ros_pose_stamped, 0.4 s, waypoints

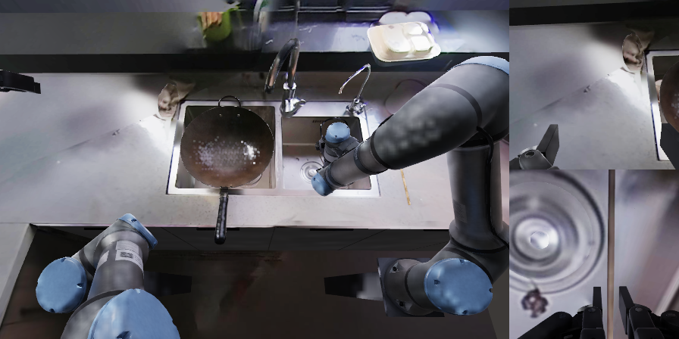R 429 -314 25, -13 -16 -98, 29 -95 11, 17. L 375 503 656, 51 2 -86, -2 -100 -3, 87. Camera 1 3 1085, 40 1 -92, 0 -100 -1
right_pose: {position: {x: 0.4291, y: -0.3139, z: 0.0251}, orientation: {x: 0.984, y: 0.143, z: -0.077, w: 0.068}}
right_gripper: {position: 0.0174}
left_pose: {position: {x: 0.3753, y: 0.5035, z: 0.6559}, orientation: {x: -0.964, y: 0.012, z: -0.267, w: 0.014}}
left_gripper: {position: 0.0873}

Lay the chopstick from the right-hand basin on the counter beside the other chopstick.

right_pose: {position: {x: 0.4270, y: -0.3161, z: 0.0160}, orientation: {x: 0.984, y: 0.143, z: -0.078, w: 0.074}}
right_gripper: {position: 0.0175}
